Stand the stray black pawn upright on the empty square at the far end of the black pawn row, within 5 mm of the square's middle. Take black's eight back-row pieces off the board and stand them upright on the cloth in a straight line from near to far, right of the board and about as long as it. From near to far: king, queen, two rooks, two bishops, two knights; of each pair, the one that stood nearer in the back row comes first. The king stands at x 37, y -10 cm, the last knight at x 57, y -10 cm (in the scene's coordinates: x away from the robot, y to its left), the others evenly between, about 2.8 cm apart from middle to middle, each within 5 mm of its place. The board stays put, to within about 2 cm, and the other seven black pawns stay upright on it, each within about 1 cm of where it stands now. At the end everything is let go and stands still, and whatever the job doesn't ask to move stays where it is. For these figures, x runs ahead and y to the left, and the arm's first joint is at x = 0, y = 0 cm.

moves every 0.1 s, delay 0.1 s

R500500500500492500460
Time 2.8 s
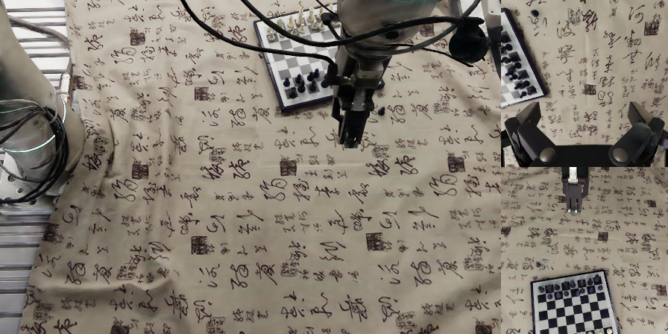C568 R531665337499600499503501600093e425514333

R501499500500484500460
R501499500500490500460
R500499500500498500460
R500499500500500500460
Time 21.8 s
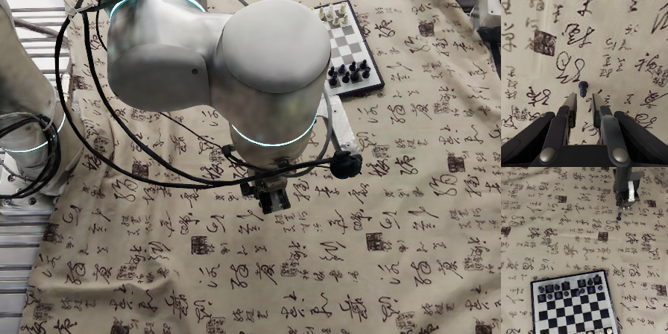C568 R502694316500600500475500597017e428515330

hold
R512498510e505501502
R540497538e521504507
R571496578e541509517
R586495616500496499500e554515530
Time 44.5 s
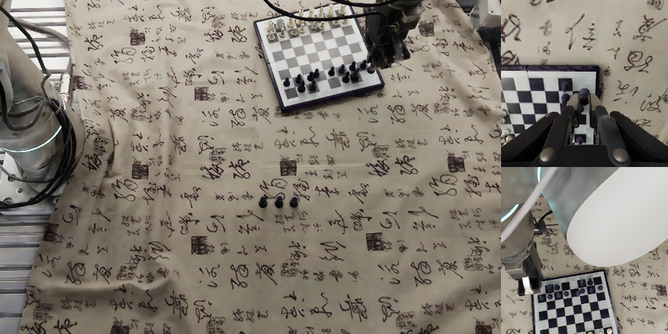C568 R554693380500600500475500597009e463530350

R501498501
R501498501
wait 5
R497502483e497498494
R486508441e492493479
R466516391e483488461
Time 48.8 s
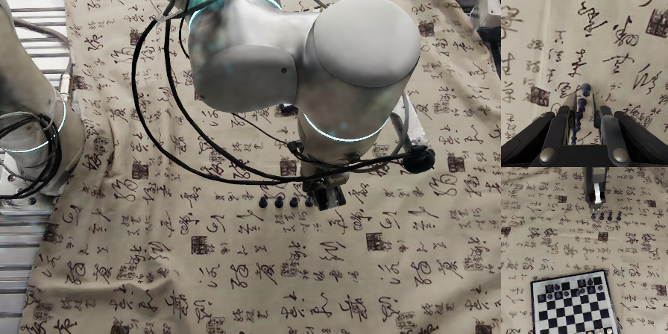C568 R523696317500600500475500597017e443520328

R501499502
hold
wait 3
R504499512e502500503
R512498543e506501513
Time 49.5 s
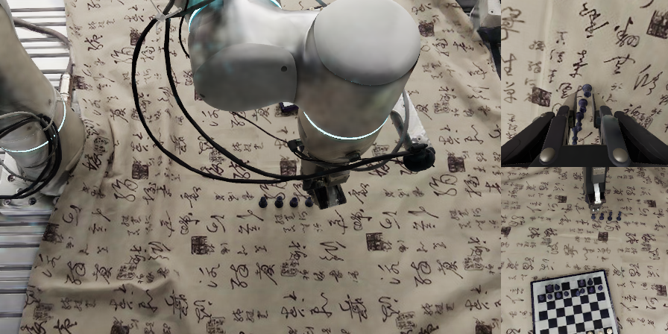C568 R523696318500600500475500597017e443520329

R519496582e510501526
R518495612500497500500e511502536
R508496622500495500500e509502540
R498497609500495500500e505502536
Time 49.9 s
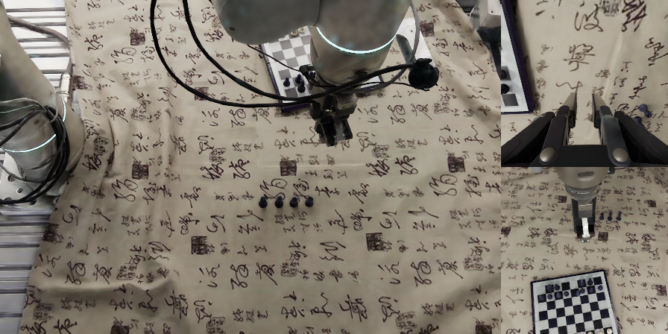C568 R528694350500600500479500598017e445520337

R494499574500496500500e502501525
R496500532e501501512
R498501506
R500502496
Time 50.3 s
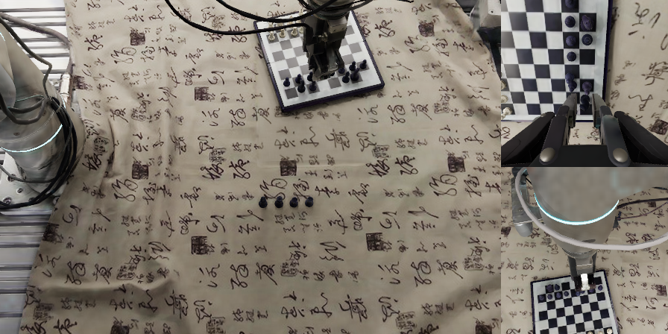C568 R526693375501600500475500597017e446520346

R500502497
R500501498
hold
hold
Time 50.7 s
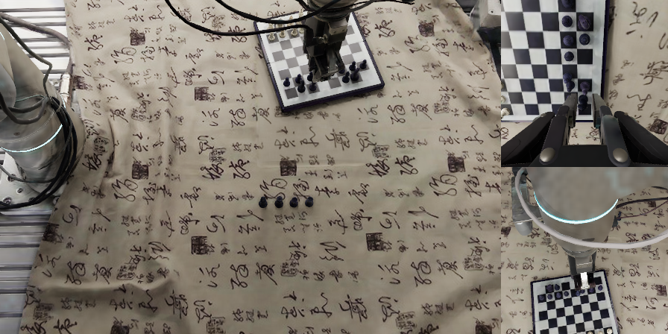C568 R526693375500600500475500597017e446520346

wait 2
R499504500
R499508500
R499511499
R498513498
R498513499
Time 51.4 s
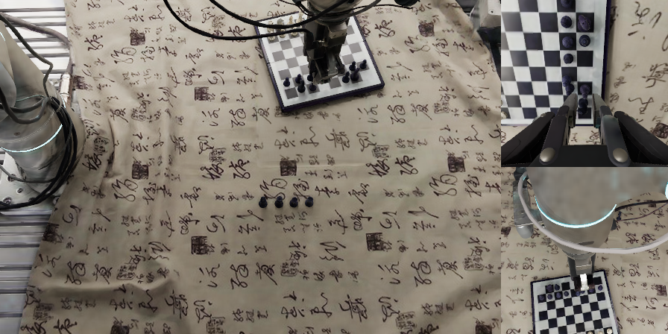C568 R527696375501600500475500597017e448521347

R497512499
R497509499
R498507499
R499504499
